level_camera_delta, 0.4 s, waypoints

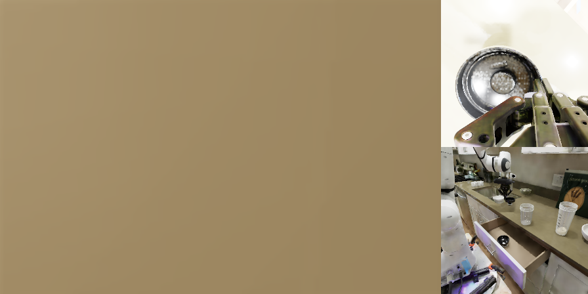R -2 589 1454, -5 100 -2, -95 -4 31, 5. Camera 882, 0 44 90, 100 0 0

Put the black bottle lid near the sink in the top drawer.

R450494444499510497496
